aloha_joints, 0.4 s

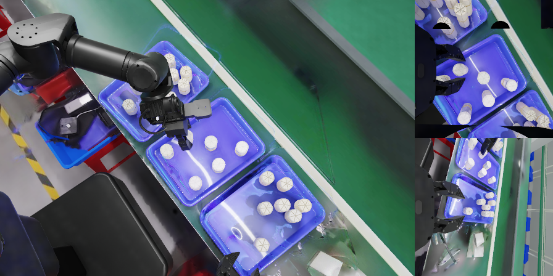R joints -17 -111 51 -138 -97 3 -19, 403 -344 154, 65 17 -74, 26 -97 0, 56. L joints -79 29 -88 -77 125 63 48, 490 65 52, 15 -8 -99, -50 -87 0, 55. Camera 374 -209 1021, 16 23 -96, 82 -58 0
[-1.383, 0.507, -1.530, -1.345, 2.186, 1.096, 0.831, 0.51, -0.298, -1.945, 0.885, -2.410, -1.687, 0.044, -0.338, 0.52]

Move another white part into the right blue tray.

[-1.411, 0.518, -1.525, -1.364, 2.243, 1.109, 0.872, 0.52, -0.298, -1.945, 0.885, -2.410, -1.687, 0.044, -0.338, 0.52]
